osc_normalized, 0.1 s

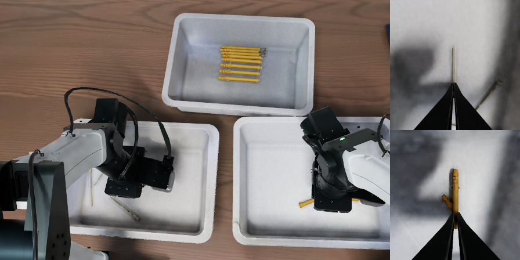R 207 -157 24, -2 -2 -100, -100 5 2, 7. L 214 226 17, -2 -17 -99, -100 10 0, 2. Camera -5 10 873, 37 12 -92, 8 -99 -10

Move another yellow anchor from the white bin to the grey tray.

[0.000, 0.000, 0.000, 0.000, 0.000, 0.000, 1.00, 0.024, -0.011, 0.049, 0.007, -0.053, 0.002, 1.00]
